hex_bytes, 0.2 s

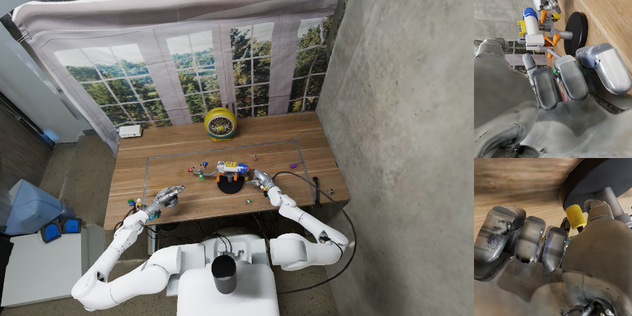R 44 1331 717, -66 74 15, -24 -1 -97, 29, tips -37 -146 238, -35 -184 238, -11 -149 138, 8 -150 135, 27 -154 126. L -303 1184 577, 97 -22 15, 6 74 67, 26, tips -53 149 232, -51 183 232, -27 152 133, -6 155 129, 17 164 122. Camera 1406, -1 84 55, 100 1 0

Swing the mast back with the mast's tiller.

809807721800800800AA9800800800800800800800800800800800800800800800800800800800800800B35800800800800800800800800800800800800800800800
